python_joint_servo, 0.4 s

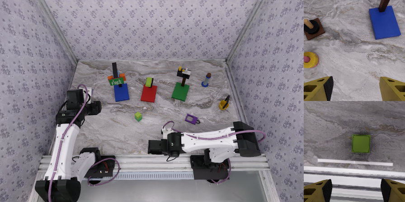R joints 87 80 53 -59 15 83, 56 -70 86, 26 6 -96, 5 -100 -4, 55. L joints 0 50 51 -51 1 1, 250 312 199, 64 1 -77, 2 -100 0, 53. Camera -169 -1 957, 50 0 -86, 0 -100 -1
right.servo_j([1.516, 1.389, 0.932, -1.034, 0.258, 1.450])
right.gripper.move(0.055)
left.servo_j([0.006, 0.866, 0.893, -0.893, 0.016, 0.012])
left.gripper.move(0.053)

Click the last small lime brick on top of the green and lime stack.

right.servo_j([1.495, 1.430, 0.903, -0.991, 0.305, 1.425])
right.gripper.move(0.056)
left.gripper.move(0.054)
